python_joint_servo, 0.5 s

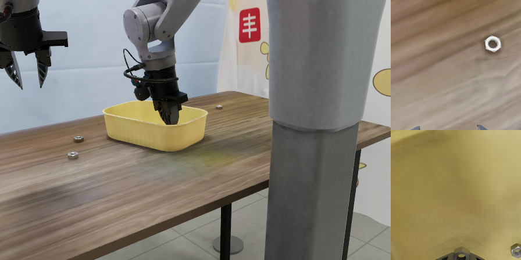R joints 9 -105 -59 -73 95 45 21, 363 19 40, -1 -19 -98, 100 -4 -1, 6. L joints -21 10 35 -119 -72 54 -8, 350 339 186, 38 -18 -91, -43 -90 0, 29. Camera -381 589 337, 72 -62 -31, -65 -76 0
right.servo_j([0.151, -1.834, -1.025, -1.278, 1.656, 0.782, 0.371])
right.gripper.move(0.006)
left.servo_j([-0.364, 0.170, 0.614, -2.073, -1.262, 0.944, -0.144])
left.gripper.move(0.029)

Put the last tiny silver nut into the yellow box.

right.servo_j([0.098, -1.847, -1.046, -1.231, 1.643, 0.770, 0.364])
right.gripper.move(0.000)
left.gripper.move(0.030)
